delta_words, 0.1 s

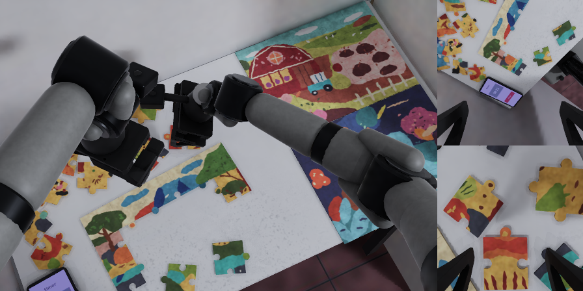R -80 1058 509, -46 89 1, 3 0 100, 69. L -143 781 321, 3 100 -1, 89 -3 -45, 89. Camera 1095, 0 91 41, 100 0 0

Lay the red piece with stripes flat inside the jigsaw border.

R left 2 down 5 near 2 tipnear 1 open 1 L close 1
